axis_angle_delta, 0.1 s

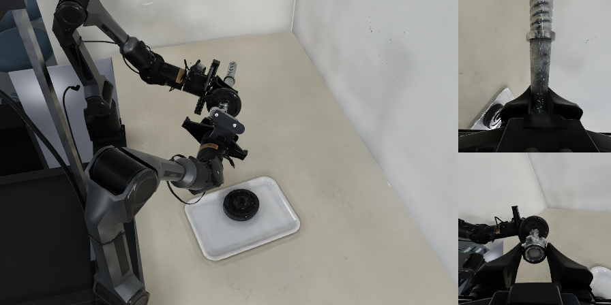R 282 55 227, 36 91 -23, 77 -42 -47, 46. L 346 191 191, 88 -36 -32, 37 7 93, 22. Camera 98 -745 994, 17 66 -73, 97 -25 0

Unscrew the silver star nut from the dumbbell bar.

right position: -0.2 0.0 0.1; rotation: -0.34 -0.91 0.22 34.6; gripper: 4.0
left position: 0.0 0.0 0.0; gripper: 0.0
